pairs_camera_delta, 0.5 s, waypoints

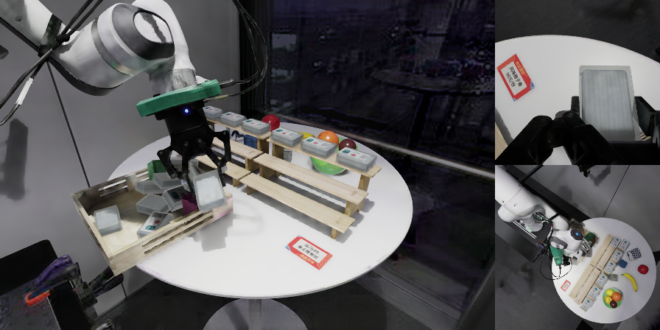R -76 42 540, 30 95 8, -95 31 -6, 52. Camera 453, -1 -87 -49

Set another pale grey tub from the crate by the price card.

position x=+60 y=+77 z=+12 rotation rx=-19.6 ry=-13.4 rz=-4.7 grip=-40
